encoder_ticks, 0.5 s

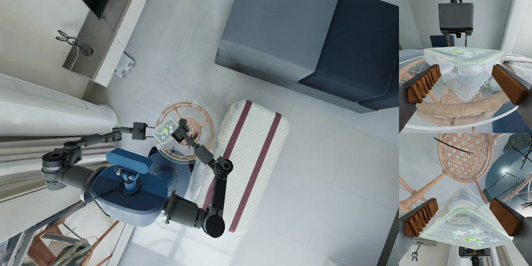R joints 22 95 -57 -101 -68 -42, 373 -44 68, -6 25 -97, -98 -22 0, 68. L joints 21 55 -53 -14 -67 -19, 283 157 57, 23 -97 1, -97 -23 0, 65. Camera 359 -211 1168, 3 1 -100, 32 -95 0
2303,3124,1396,901,1278,1573,68,2284,2673,1444,1894,1282,1836,65

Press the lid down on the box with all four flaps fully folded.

2299,3135,1408,898,1280,1567,68,2284,2694,1472,1897,1272,1834,66
